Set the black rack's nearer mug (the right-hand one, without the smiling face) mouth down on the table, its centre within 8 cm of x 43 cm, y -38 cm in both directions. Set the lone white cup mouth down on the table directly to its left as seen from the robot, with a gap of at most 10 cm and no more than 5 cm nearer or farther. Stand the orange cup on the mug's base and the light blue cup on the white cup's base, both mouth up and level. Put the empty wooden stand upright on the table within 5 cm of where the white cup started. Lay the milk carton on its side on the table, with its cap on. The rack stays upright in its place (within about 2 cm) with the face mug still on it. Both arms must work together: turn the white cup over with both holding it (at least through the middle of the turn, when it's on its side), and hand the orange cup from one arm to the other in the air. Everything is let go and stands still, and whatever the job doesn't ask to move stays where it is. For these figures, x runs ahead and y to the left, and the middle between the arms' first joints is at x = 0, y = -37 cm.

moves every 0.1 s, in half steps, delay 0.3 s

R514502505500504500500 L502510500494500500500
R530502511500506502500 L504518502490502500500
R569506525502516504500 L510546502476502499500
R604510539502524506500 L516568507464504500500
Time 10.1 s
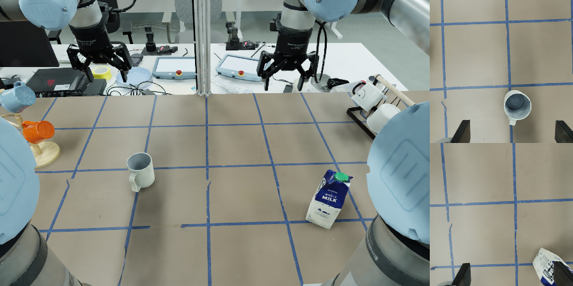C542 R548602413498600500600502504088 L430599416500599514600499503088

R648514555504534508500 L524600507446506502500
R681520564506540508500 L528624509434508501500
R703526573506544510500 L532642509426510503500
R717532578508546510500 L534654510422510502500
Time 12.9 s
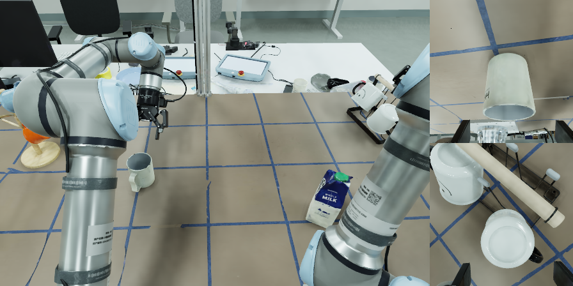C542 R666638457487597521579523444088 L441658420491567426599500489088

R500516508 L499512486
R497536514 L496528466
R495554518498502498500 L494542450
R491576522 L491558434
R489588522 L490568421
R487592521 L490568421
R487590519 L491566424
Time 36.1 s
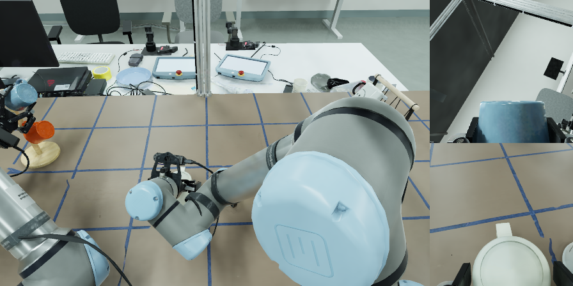C542 R476666389510569572599500486087 L356615430533465588546587517070

R614404499454496466500 L672464450519462515490
R654428505436498459500 L687486438517448523490
R682446508424500455500 L697504429515438529490
R700460511412504458500 L704520423502434540490
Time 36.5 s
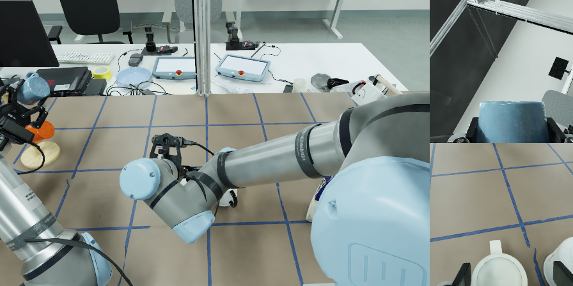C542 R481651388515573566599492488087 L373608427528462588543587524070

R710470514406508462500 L706534419490434548490
R713478518401514471500 L704544419475440559490
R713484520399520479500 L702554419461444568490
R711488522398526489500 L694560421452456578490
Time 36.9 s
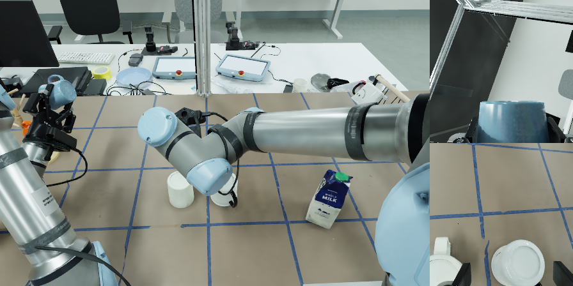C542 R503646390530587540595470494087 L397608419510459591524589538070

R709494524398532499500 L688564422444464586490
R705502523399538509500 L675568428442474591490
R701506523403542518500 L665568431442484597490
R695510519407548528500 L655568435443492600490
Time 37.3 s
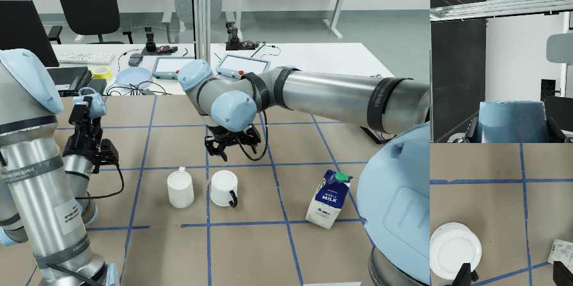C542 R526645393540592504592460500087 L419613411499472596496596528070

R691514517412552534500 L647566439445500602490
R688518509418556542500 L639564442449506604490
R684522502424560547500 L631564444451510604490
R679526490432566553500 L625562448455514606490
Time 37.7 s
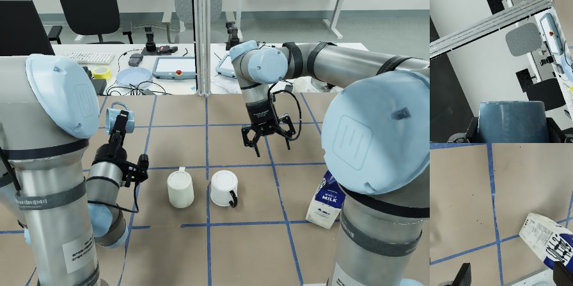C542 R553646396529585455594467499087 L441622403497499600453588500070

R675530480437570555500 L620562449459516606490
R659530471448568554500 L616562453463518606490
R644528466456564552500 L612562455465520605490
R612522467468554543500 L598572462472520595490
